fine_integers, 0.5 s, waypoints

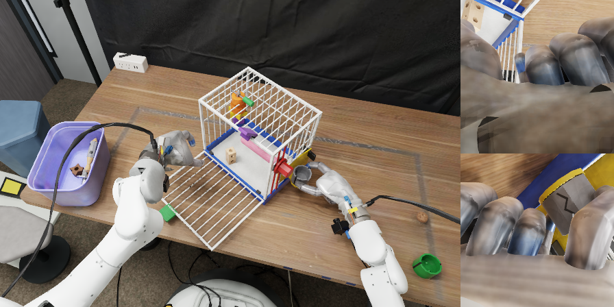R 579 -154 66, 20 88 -43, -93 32 21, 53, tips -51 -139 220, -56 -213 221, -19 -163 137, 1 -168 131, 22 -172 125. L 538 169 152, 27 -37 -89, 80 60 -1, 58, tips -48 130 216, -50 208 218, -11 152 137, 10 155 132, 31 158 127. Camera 35 -43 880, 58 12 -80, 21 -98 0
57926,-15413,6579,-11378,18381,9704,5305,-5129,-13868,21985,-5647,-21273,22098,-1863,-16325,13661,131,-16768,13134,2188,-17177,12543,53808,16886,15193,12037,24137,-3050,5764,-4768,12998,21606,-4961,20771,21842,-1080,15240,13680,972,15496,13176,3064,15833,12678

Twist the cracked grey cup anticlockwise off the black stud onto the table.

58118,-15484,6607,-12163,18100,10056,3089,-5134,-13853,21985,-5648,-21276,22098,-1863,-16326,13660,130,-16769,13132,2187,-17178,12541,53813,16888,15214,12043,24128,-3035,6010,-4772,13004,21605,-4943,20731,21844,-1080,15240,13680,969,15501,13170,3064,15833,12678
